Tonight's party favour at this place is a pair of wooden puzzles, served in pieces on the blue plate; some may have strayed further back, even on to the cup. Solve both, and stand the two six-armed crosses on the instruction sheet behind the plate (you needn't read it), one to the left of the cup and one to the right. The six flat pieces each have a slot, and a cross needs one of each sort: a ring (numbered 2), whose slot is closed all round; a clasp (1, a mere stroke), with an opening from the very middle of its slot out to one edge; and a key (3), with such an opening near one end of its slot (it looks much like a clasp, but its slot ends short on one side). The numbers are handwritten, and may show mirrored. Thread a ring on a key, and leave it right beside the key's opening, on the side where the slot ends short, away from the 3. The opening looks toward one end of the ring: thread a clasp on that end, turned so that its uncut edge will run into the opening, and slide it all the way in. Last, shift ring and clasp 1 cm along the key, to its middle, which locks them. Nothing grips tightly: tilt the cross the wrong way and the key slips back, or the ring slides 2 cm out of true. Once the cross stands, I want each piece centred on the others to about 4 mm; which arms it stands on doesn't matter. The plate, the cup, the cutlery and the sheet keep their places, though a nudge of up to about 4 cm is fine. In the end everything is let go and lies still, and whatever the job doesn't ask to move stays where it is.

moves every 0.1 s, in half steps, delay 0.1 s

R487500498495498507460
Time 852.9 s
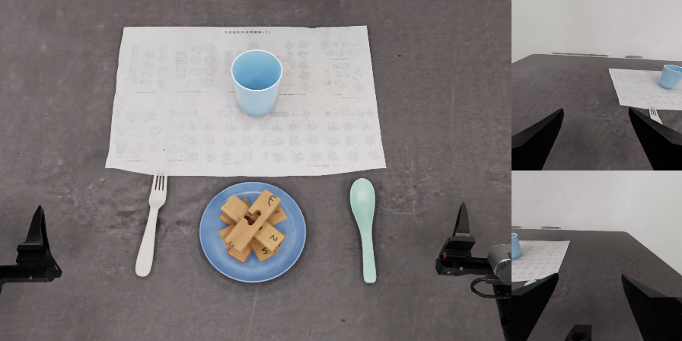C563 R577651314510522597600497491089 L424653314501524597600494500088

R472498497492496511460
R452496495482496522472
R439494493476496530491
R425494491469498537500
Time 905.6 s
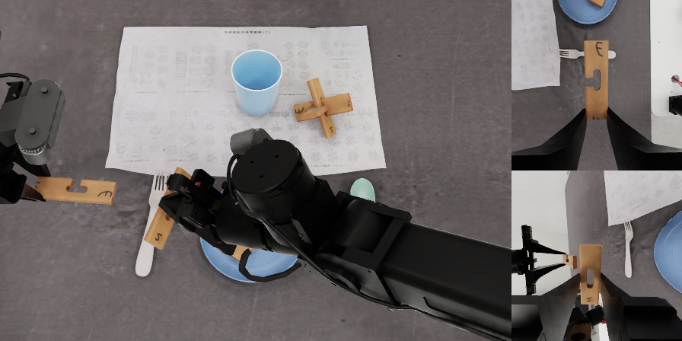C563 R474642311418546533545588488027 L439642317521598499492500400027

R445482512496502529490
R449490513501500516490
R467488508504498508490
R487486505504500505490
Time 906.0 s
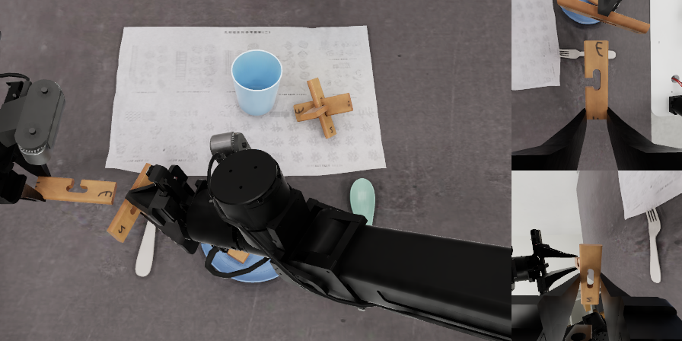C563 R465642313413538532535592485027 L439642317521598499492500400027

R495486504
R496488502
R494486501
R494486501
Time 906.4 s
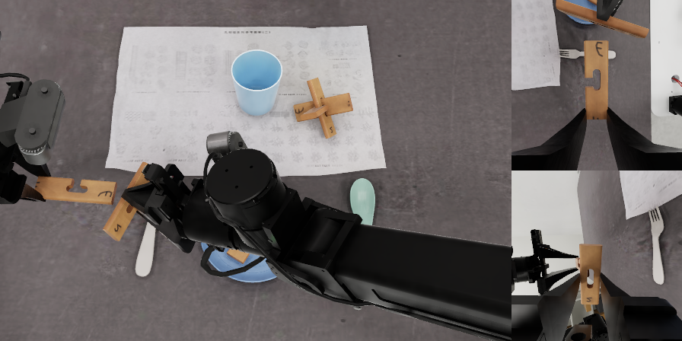C563 R465642313413538533535593485027 L439642317521598499492500400027

R496490502
R499494502
hold
hold
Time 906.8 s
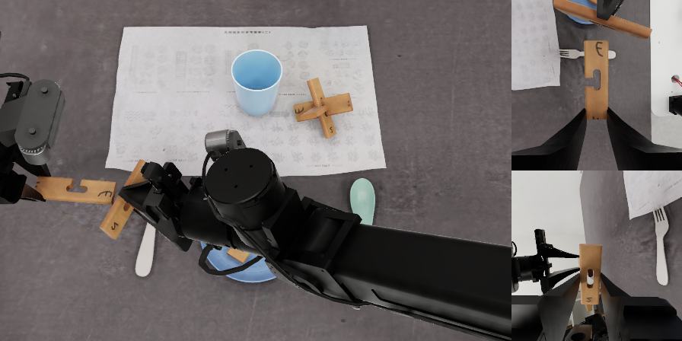C563 R465641313413536533534593486027 L439642317521598499492500400027

hold
R493498500503498500490
R487498498504496498490
R486504500
R487510501
R489514502
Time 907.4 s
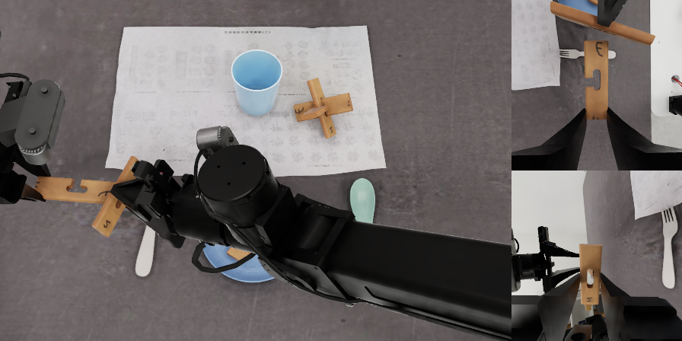C563 R462640313412536533534593489027 L439642317521598499492500400027

R489510502
R493510503
R497508500
R498510499502500504490
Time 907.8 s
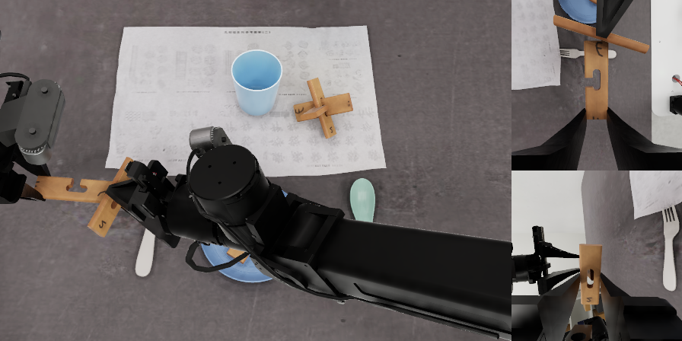C563 R461641314413536532534593488027 L439642318520598499492501400027

R500510500501498508490
R499508502507498522490
R499506502511498533490
R497500505514496539490
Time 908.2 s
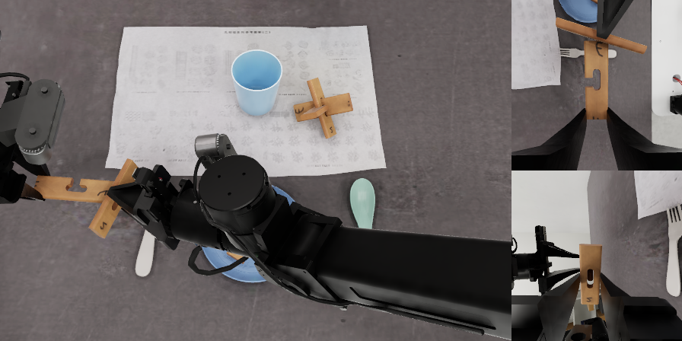C563 R460642314409523534523597494027 L439642318520598499492501400027

R497496508513494541490
R499496509506488529490
R500494507504482518490
R496496502500474507490
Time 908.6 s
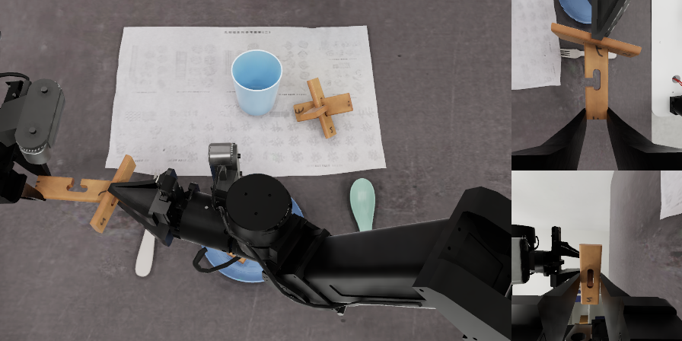C563 R460642316404504528504600500027 L439642318521598499492501400027

R494498501499470504490
R492500497499470502490
R492500494498472499490
R496502495498484499490 L496502499
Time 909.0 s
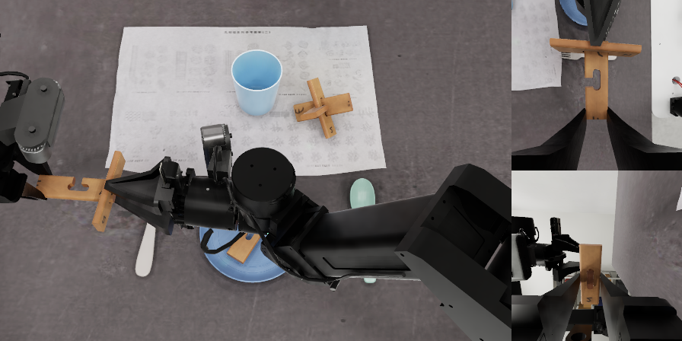C563 R458642316400502510502600501027 L439642318522598499492501400027

R500504497498492499490 L494502501
L496502502
L496502502
L496502502
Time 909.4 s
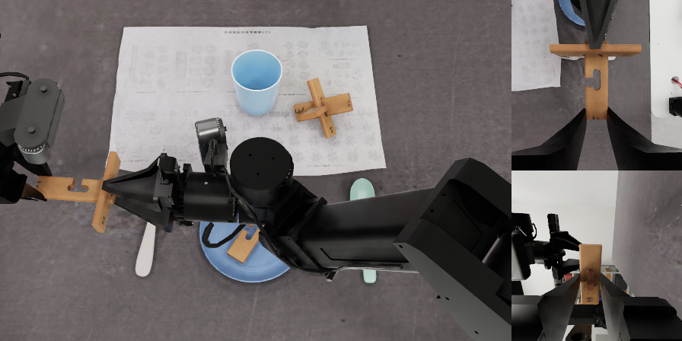C563 R458642316400502507502600501027 L439642317522598499492501400027

L496500502
hold
hold
hold
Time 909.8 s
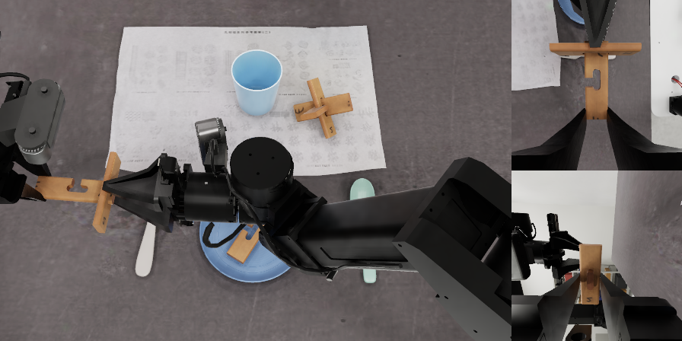C563 R458642316400503507503600500027 L439642317521598499492501400027

hold
R488500499
R477502501499500502490
R469502502
R462502502
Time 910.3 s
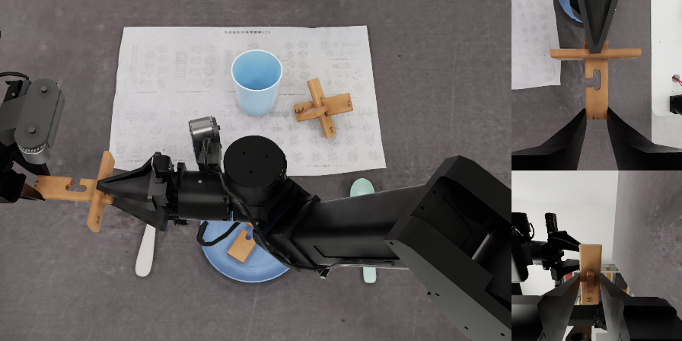C563 R455642316400502506502600500027 L439642318520598499492501400027

R463502503
R466504503
R478504504501502498490
R484504501507502497490
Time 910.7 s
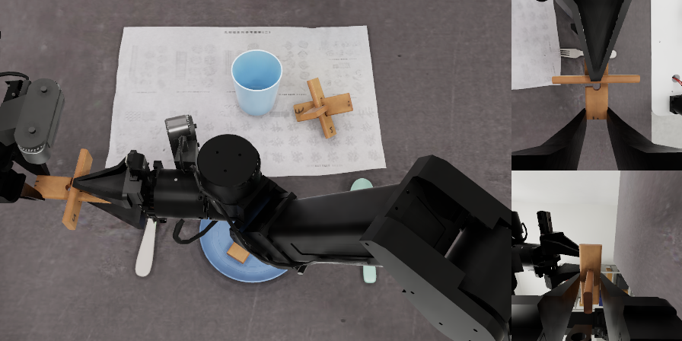C563 R449642317400501506501600500027 L439642318520598499492501400027

R490506500498502499490
R491506499488502499490
R492504497491502499490 L504500498
R494504498501502498490 L504500498
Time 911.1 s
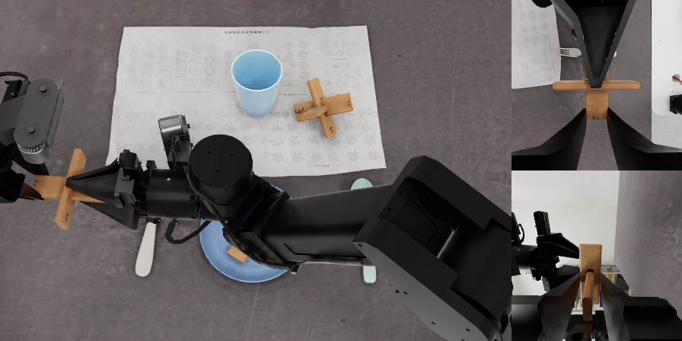C563 R447642317400501506501600498027 L439642318521598499492501400027

R496504499
R497504500
R498504499
R498504499
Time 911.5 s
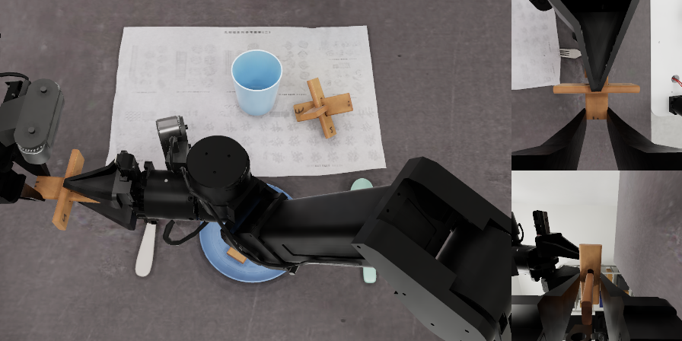C563 R447642317400501507501600499027 L439642317521598499492500400027

R498504499
hold
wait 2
R500504500498500499520
R500502500498500499520
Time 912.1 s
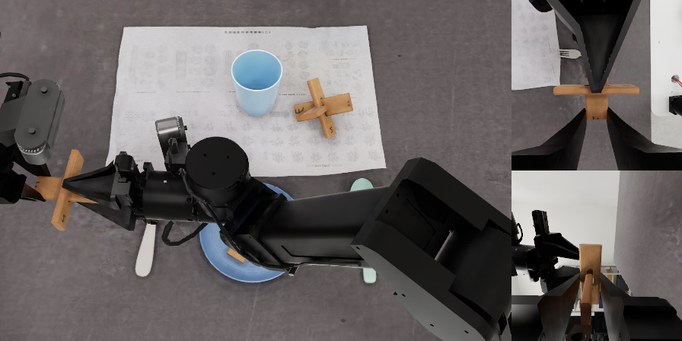C563 R447642317400502507502600500030 L439642317521598499492500400027

R500502500500500500515
hold
hold
hold
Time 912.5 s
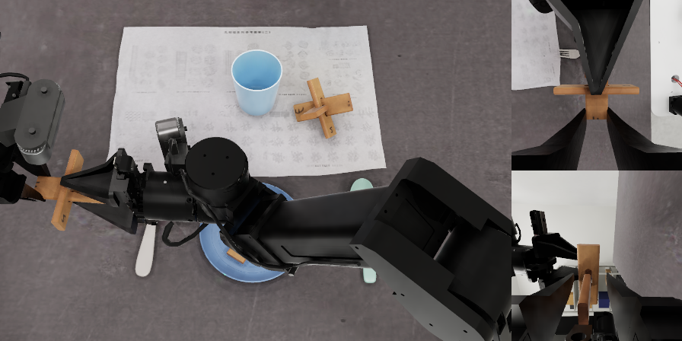C563 R447643317400502507502600500045 L439642317521598499492501400027

hold
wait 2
R526502499
R551502497
R570498501523504485500
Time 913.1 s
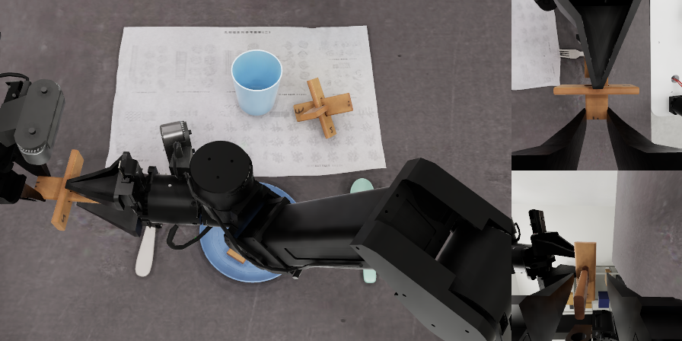C563 R451644316400503508503600499045 L439642317521598499492500400027

R575496502548508470500
R566504500567504457500
R558516502576502446500
R555524505577494437500 L503502500502512501490
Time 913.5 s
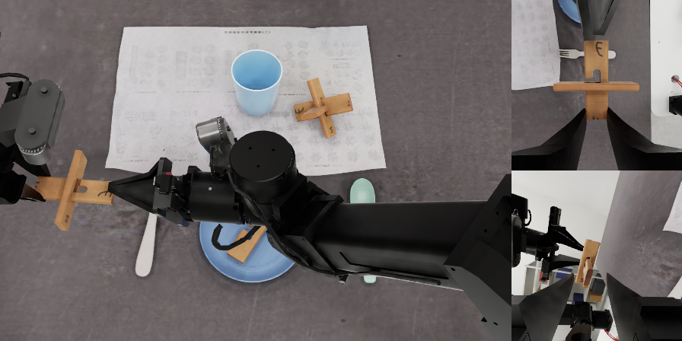C563 R464643316404522515526590534045 L439642317521598499492500400027

R557526506577488434500 L506504499502524501490
R561526507574478430500 L512506497502544504490
R561526507574470427500 L515508496503558507490
R564526507570458427500 L515510493504564508490
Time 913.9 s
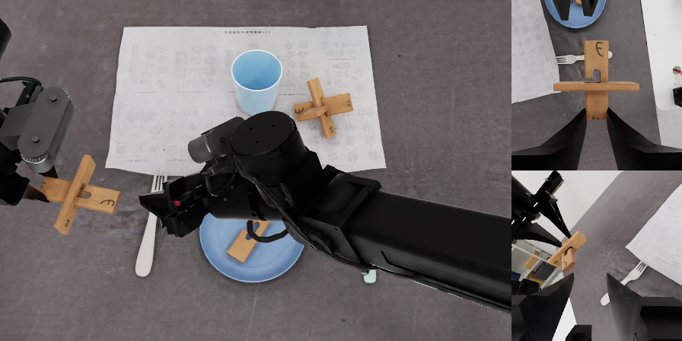C563 R474646318417552522549547573045 L442643317519598496469502405027

R567528506565450423500 L512510494504566508490
R567528506557440423500 L512510494501566508490
R567528506552432424500 L510512493500566507490
R567536506541424426500 L510512493500566507490
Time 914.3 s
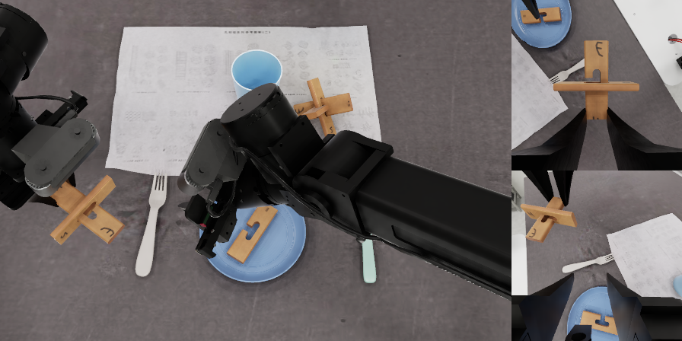C563 R484650320441578522526493596045 L445644316514599491433503425027

R568538504534418426500 L511510491500568507490
R565538502526410430500 L510510493498568506490
R564538499517406431500 L510510493497566505490
R560542499505402437500 L507508493497558505490
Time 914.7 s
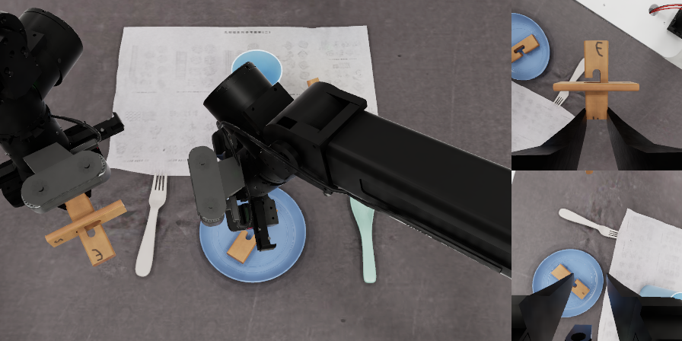C563 R494657322471595514465476590045 L449646316508599487409502459027

R558546497497400442500 L506508492498552506490
R548548495492416453500 L500506493498540506490
R539548494488432462500 L497506493497530505490
R526544491490460480500 L493504495497516505490
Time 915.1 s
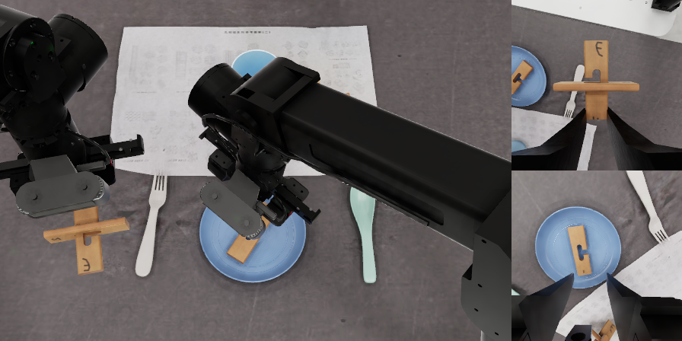C563 R502666324497600504418495558045 L451647315504599486401501483027

R519540491493484493500 L493502495497508505490
R510522493 L493502495498504506490
R505508496 L492502494498502506490
R505500493 L491502496498502506490
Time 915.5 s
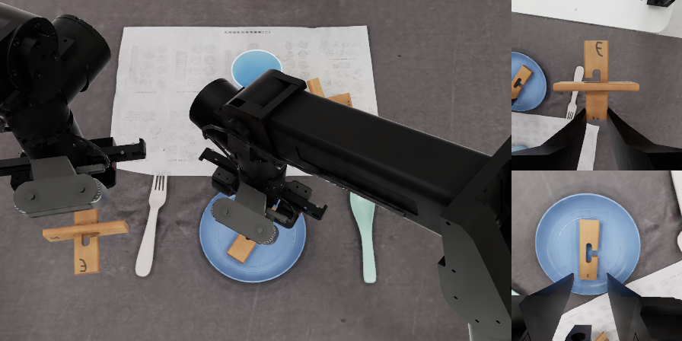C563 R503671324500600503414498551045 L451647315503599486401501486027

R506500492 L491502496
R506500492 L492502497
R506500492 L497502498
R506500492
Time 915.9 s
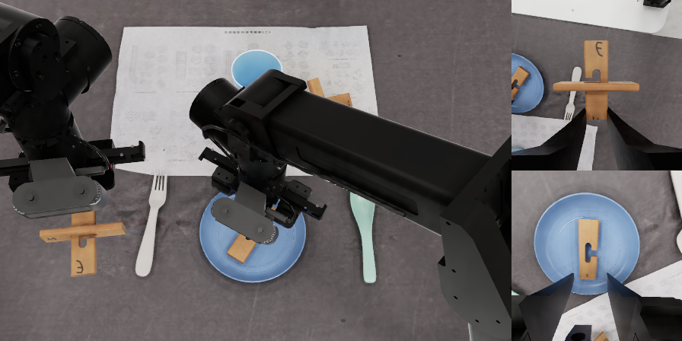C563 R504671323500600503414499551045 L450647314501599485401499487027

R503500492
R501500496
hold
hold
